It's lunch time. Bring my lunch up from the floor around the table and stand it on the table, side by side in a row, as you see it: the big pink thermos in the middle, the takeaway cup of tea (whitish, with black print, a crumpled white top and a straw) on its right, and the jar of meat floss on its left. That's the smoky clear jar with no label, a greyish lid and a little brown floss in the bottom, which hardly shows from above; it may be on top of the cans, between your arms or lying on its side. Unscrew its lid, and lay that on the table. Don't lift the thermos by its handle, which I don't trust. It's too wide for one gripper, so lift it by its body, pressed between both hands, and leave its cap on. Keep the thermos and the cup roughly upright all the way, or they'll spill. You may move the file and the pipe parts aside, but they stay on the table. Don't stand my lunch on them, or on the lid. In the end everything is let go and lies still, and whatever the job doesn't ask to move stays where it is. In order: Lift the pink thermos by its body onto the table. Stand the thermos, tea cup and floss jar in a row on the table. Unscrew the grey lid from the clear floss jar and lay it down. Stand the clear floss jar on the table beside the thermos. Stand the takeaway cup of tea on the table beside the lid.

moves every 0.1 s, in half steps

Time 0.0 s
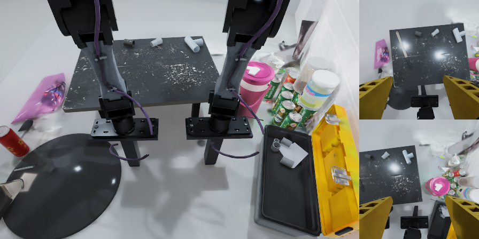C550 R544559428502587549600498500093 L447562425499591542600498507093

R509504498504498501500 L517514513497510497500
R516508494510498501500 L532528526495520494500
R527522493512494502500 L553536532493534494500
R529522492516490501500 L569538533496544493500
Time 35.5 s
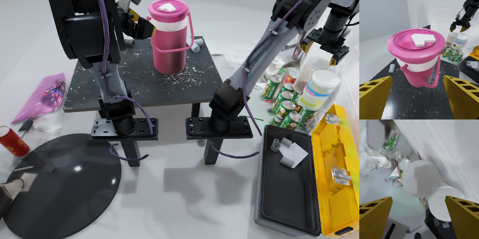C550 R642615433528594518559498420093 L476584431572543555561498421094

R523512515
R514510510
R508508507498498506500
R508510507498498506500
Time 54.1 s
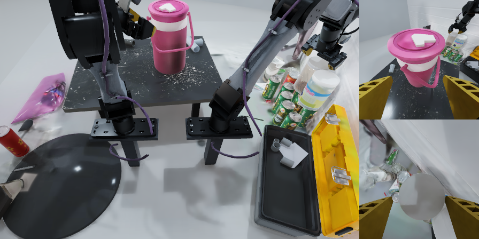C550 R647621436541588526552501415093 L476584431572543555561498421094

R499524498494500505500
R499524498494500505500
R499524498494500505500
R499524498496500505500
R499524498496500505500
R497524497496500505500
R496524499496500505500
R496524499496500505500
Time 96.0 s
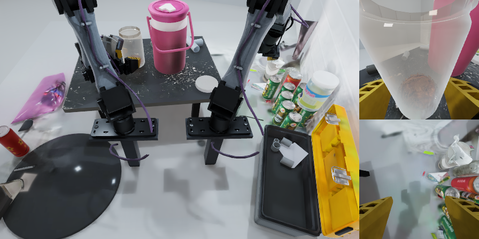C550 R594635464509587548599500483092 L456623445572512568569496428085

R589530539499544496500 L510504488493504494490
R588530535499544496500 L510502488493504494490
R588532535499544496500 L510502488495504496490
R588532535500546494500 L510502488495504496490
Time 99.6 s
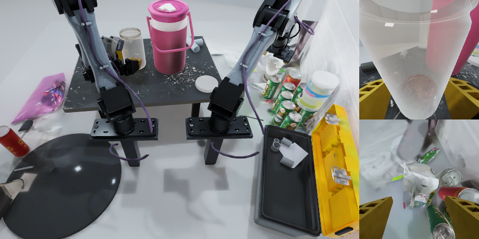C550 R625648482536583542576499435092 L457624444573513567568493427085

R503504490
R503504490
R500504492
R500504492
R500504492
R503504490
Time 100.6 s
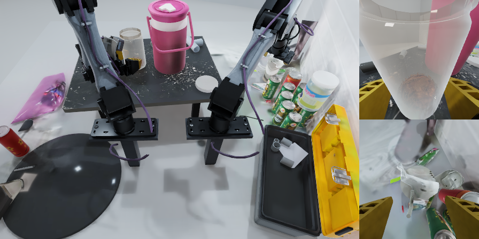C550 R628652484537584540575498434092 L458624444573513567568492427085

R522562490491508503500 L496498505
R521548492493506502500 L494500507502496501500
R520536497494506500500 L491500510503496503500
R520532502496504499500 L490502512505494504500
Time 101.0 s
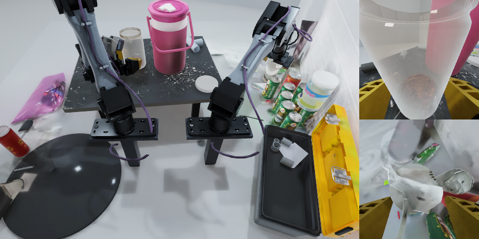C550 R630658484537585538574497433092 L458624444573512567568493427086

R516530496496504501500 L490504512503494503500
R509534490493504502500 L488508513505494504500
R509534490493504502500 L487514515503492503500
R511532493495504503500 L485520516501492502500
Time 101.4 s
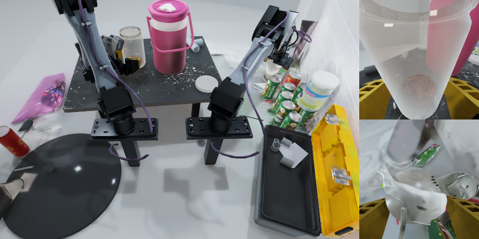C550 R632660486538584538574497433092 L457623444573511567568498427086

R509532490495502503500 L482522518499490502500
R509532490495502503500 L482522520501490502500
R509532490495502503500 L479520523503490503500
R507528490495502503500 L479518523501490502500
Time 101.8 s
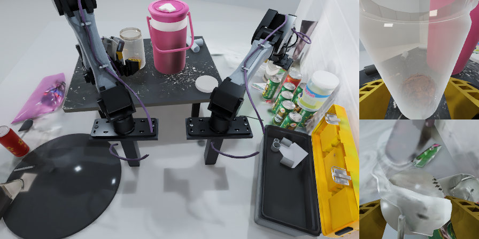C550 R633662487538584538574497432092 L457624445573511568568499427086

R504524487495502503500 L482514520501490502500
R502520486495502503495 L482512518499490502514
R504518487495502503495 L483514516499490502508
R504518487495502503490 L485514516498490499506
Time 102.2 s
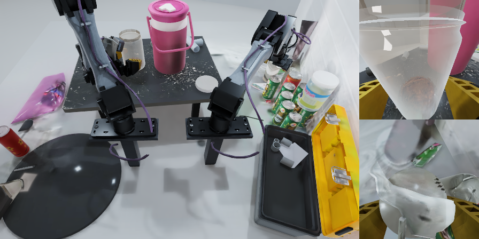C550 R633663487538584538574497432086 L457624445572511568568501427092

R504518487495502503490 L485516516498490499500
R502520486495502503490 L485516514496490499500
R502520486495502503490 L485520514494490498500
R502520486495502503490 L485520514492490498500
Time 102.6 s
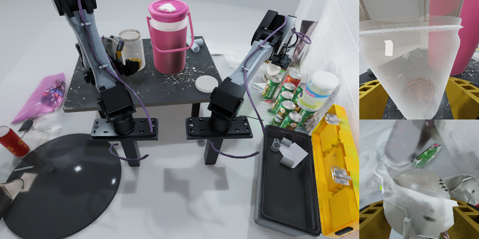C550 R633663488538584538574497432074 L457623445572510568569503427092

R502520486495502503490 L485520514492490498500
R500520485495502503490 L485522514492490498500
R500520485495502503495 L485522514492490498500
R500520485495502503495 L485520514492490498500
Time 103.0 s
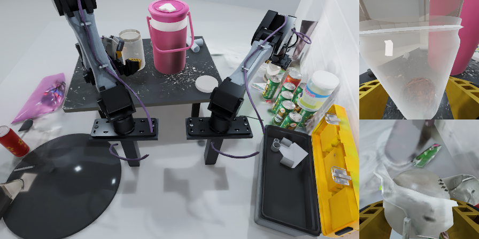C550 R633663488538584538574497432073 L457623445572510568569503427092

R502520486495502503495 L485520514492490498500
R500520485495502503505 L485522514492490498500
R500520485495502503500 L485520514492490498500
R500520485495502503500 L485520514492490498500
R500520485495502503500 L485522514492490498500
R500520485495502503500 L485522514492490498500
R500520485495502503500 L485520514492490498500
R500520485495502503500 L485520514492490498500
R500520487495502503500 L485522514492490498500
R500518487495502503500 L485520514492490498500
R500518487495502503500 L485520514492490498500
R498518487495502503500 L485522514492490498500
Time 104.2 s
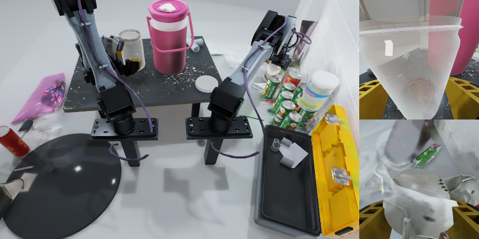C550 R633663488538584538573497432073 L457623445572510568569503427092

R498518487495502503500 L485522514492490498500
R499490496500498500500 L486500504492492498500
R501462504505494497500 L487478494490494497500
R495446509505496497500 L479474487490490499500
R489430516 L473480479492488500500
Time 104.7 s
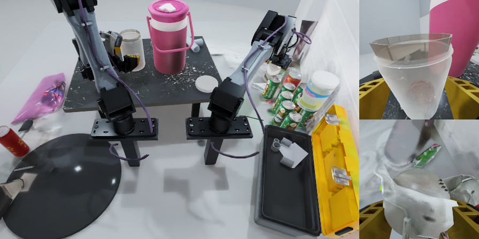C550 R633663488538584538573497432073 L455618445571511570570504428092

R489406516503498497500 L468504474485484500500
R487382515 L467516469479482500500
R484366506502482499500 L465512469480482504500
R487350502506466500500 L463508470481482507500
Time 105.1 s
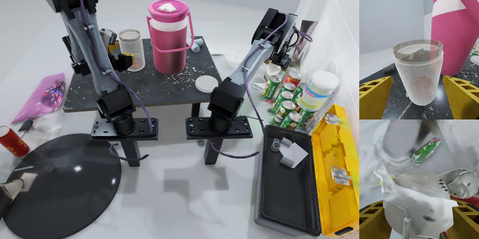C550 R631660485535587534575496434073 L450614440566515574574505433092

R490358512511466497500 L475522478482486503500
R480354511512458495500 L475524480480486504500
R461358511511450497500 L471518479479486506500
R455378518511456497500 L471510485483486508500
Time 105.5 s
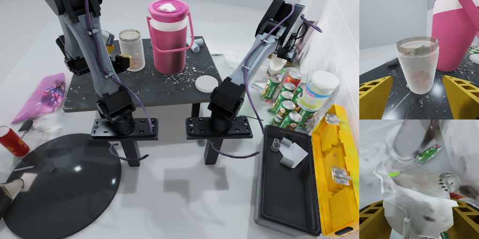C550 R630650482528588538583497445073 L447614436561520576577503437092

R443370523516452496500 L471506485485488508500
R435364520516448496500 L476514482484490506500
R438372519516452496500 L477514485484490506500
R440374526518454495500 L481512488486492504500
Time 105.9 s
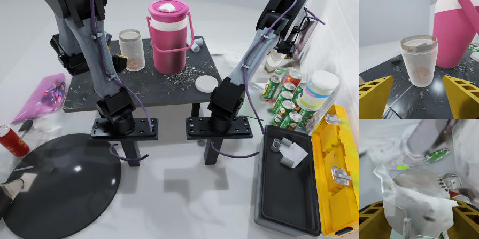C550 R624642481519589542592499460073 L445614433558525578580504439092

R436384527518456495500 L483510493488492505500
R428392524518456497500 L483510495489492503500
R422394525516456496500 L480508496491492503500
R408388521518450497500 L487512496489494501500
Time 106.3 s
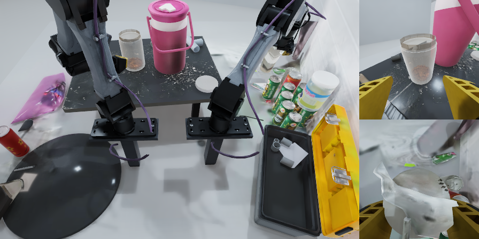C550 R618638479512589544597500474073 L445614431556527578580504441092

R395380517520442497500 L491516495490496499500
R414388516520452497500 L492514500492496498500
R437398521520464496500 L489512501492496498500
R431402513520460497500 L492514500492496498500
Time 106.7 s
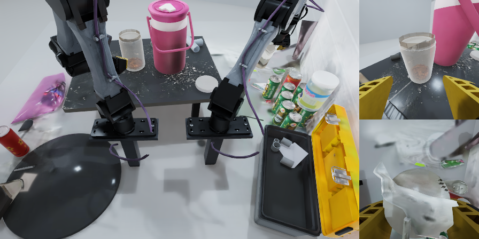C550 R611632479505588547599500489073 L445615431557528578580503440092

R410402500517452499500 L495518496491496495500
R412402501516454501500 L495518496491498495500
R405390503519450499500 L497520495490498493500
R400388499521446500500 L500522492490498491500
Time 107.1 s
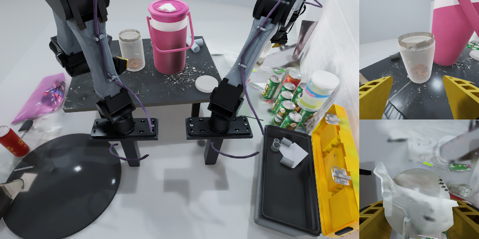C550 R602628476495588547600502506073 L445615431557528577580503440092

R406398495519452499500 L500522494490498491500
R397400488518450501500 L500522494490498491500
R392402484518448501500 L500522494490498491500
R400408485518452503500 L500522494490498491500
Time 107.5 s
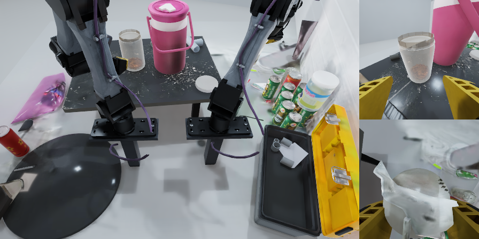C550 R594623473487588546597502522073 L445615431557528577580503440092

R394406483518450503500 L500522494488498490500
R392406478518448503500 L500522494489498488500
R396412477517452505500 L500522494488496490500
R391412474517450505500 L499520496490496491500
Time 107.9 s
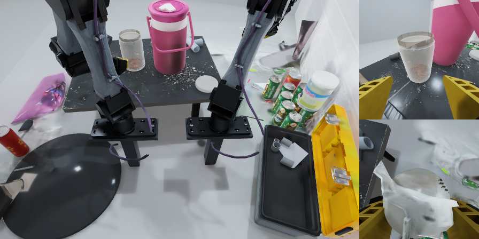C550 R583617470478587543591502542073 L445615430557528577580502440092

R386412470517448505500 L499522496490496491500
R394418471515452506500 L497520495490496491500
R389416467515450506500 L497518497490496491500
R386416462516450509500 L496518499490496491500
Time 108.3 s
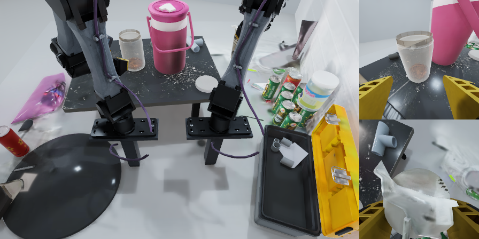C550 R572613466469587538581503559073 L446616430557528577580502440092

R395420460514454508500 L496518499490498491500
R390420457514452508500 L496518499490496491500
R387424454514450508500 L496518499490496491500
R393430453514454510500 L496518499490496491500
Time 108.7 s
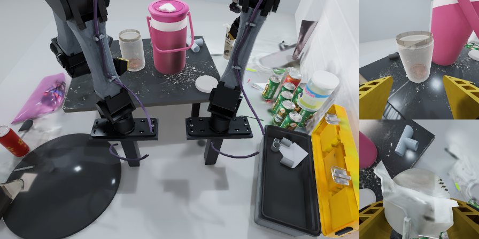C550 R563609462463587533570502571073 L446616430557528577580502440092

R390434450513452512500 L496518499490498491500
R389436446513450512500 L496518499492498491500
R398442449511456512500 L496518499490496491500
R393446445511454512500 L494518498490496491500
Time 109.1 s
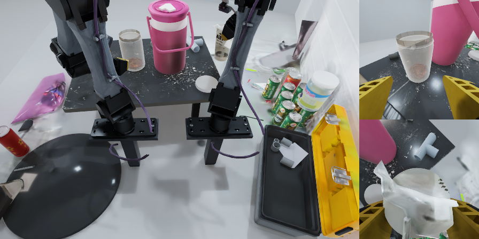C550 R552606457456587525554503584072 L446616430557528577580501440092

R395452446513452512500 L496518499490498491500
R405454449511458512500 L496518499492498491500
R410458452511460514500 L496518499490496491500
R419462455511464514500 L494518498492496491500
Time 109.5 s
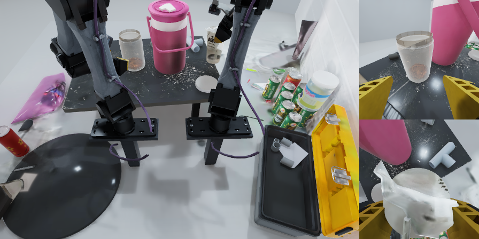C550 R541607452452586516537504593072 L446616430557528577580501440092

R425464457511468514500 L496518499490496491500
R430464460511470512500 L496518499492498491500
R437462465511474512500 L496518499490498491500
R443460468511478512500 L496518499490496491500
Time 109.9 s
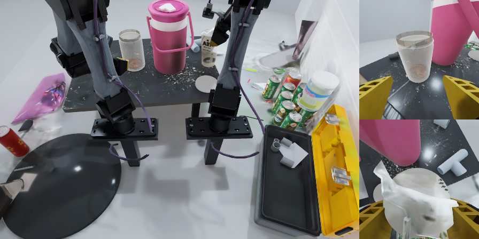C550 R536609449450586510526504596072 L446616430557528577580501440092

R448462472512480510500 L496518499490496491500
R449462474512480510500 L496518499490498491500
R460464480512486510500 L496518499492498491500
R469466486509490511500 L496518499492498491500
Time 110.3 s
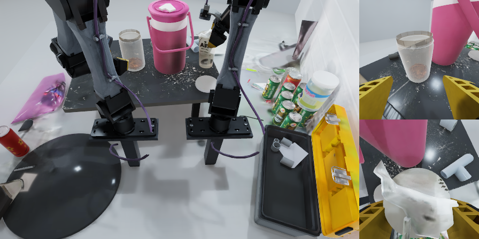C550 R534609448450586508521504598072 L446616430557528577580501440092

R474466488509494511500 L496518499492496491500
R474464488509494511500 L496518499490496491500
R472464488509494511500 L496518499490498491500
R470464487509494511500 L496518499490498491500
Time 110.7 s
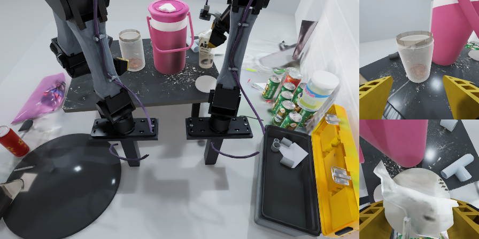C550 R534609448450586508521503598072 L446616430557528577580502440092

R470464489509494511500 L496518499490498491500
R470464487509494511500 L494516498492496491500
R472464488509494511500 L494516498492496491500
R472464488509494511500 L494516498492498491500
R470464489509494511500 L496518499490498491500
R470464489509494511500 L496518499490498491500
R470464489509494511500 L496516499492498491500
R472464488509494511500 L496516499492498491500
R472464488509494511500 L496516499492498491500
R476466489507496511500 L494516498492498491500
R476466489508496509500 L496516499492498491500
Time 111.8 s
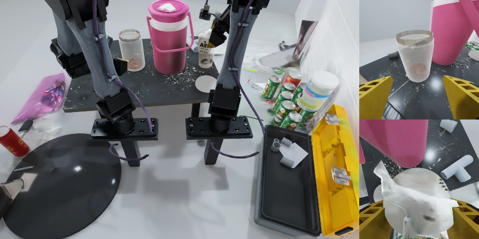C550 R534609448449586508520503598072 L446616430557528577580500440092

R477466487508496509500 L496512499493498494500
R477466487508496509500 L496508501495498494500
R477466487508496509500 L496510501495498494500
R476466489508496509500 L496510501495498494500
R477468487508496509500 L496510499493498494500
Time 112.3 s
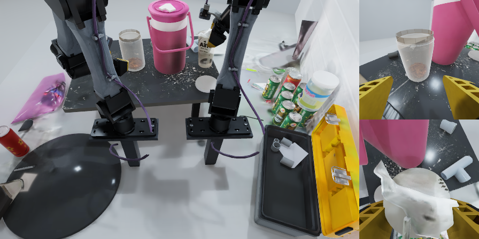C550 R533608448448585509520502598072 L446617430557528577580500440092

R480470490506496508500 L496510499493498494500
R482478490504496507500 L496510499493498494500
R482482490502496507500 L496508501495498494500
R482482490502496507500 L496508501495498494500
R484482491503496505500 L496508501495498494500
R484482491502496507500 L496510501493498494500
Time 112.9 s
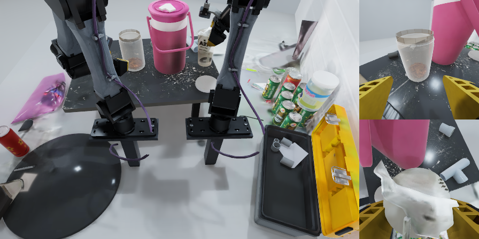C550 R533607448448585510520501598072 L446617430557528577580500440092

R484482491502496507500 L496510499493498494500
R482482490503496505500 L496508501495498494500
R484482491503496505500 L496506501495498496500
R484482491503496505500 L496506501
R484482491503496505500 L496506501495498496500
R484482491503496505500 L496506501
R484482491503496505500 L496506501
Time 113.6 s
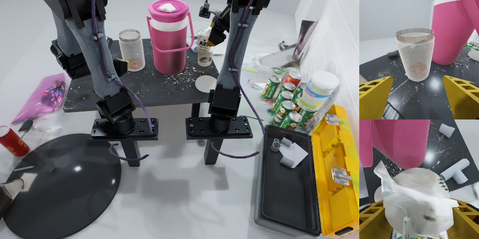C550 R533607448447585510520501598072 L446617430557529577580499440092

R484482491503498505500 L496506501
R488486490 L496506501
R492494491 L496506501
R495500494 L496504501
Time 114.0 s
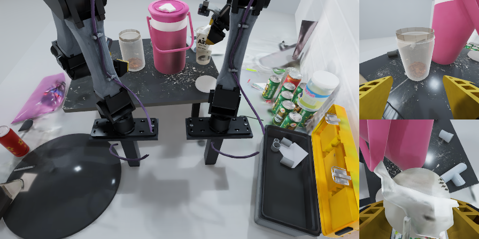C550 R531605447446584511519499598072 L446618429557529577581497441092

R497502495 L495502503
L497500503
L497500503
hold
R504504501496494501500 L497500503
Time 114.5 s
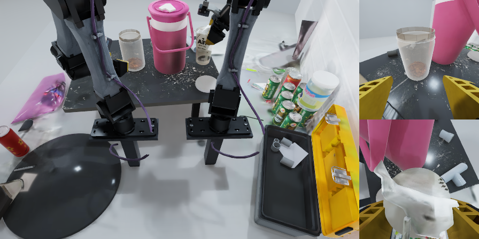C550 R531605447446583511518500598072 L446618429557529577581497441092

R509510505492488500500
R515514506494484500500
R522524511496482501500
R522532504494482500500
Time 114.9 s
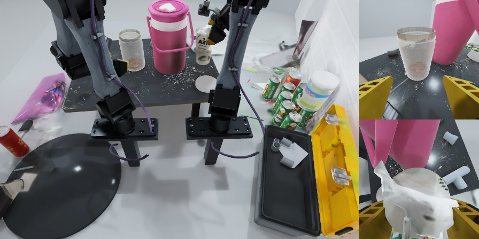C550 R531605447444583505510501599072 L445618430557529577581496441092

R520532504496482501500
R519536506498488499500
R517538507499494498500
R515540506
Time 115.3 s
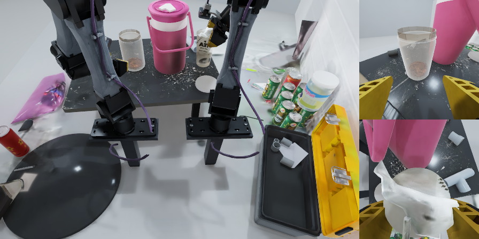C550 R532607447444583502504500600072 L445618430557529577581496441092

R515542506
R515542506
R509528511
R504514514499500498500
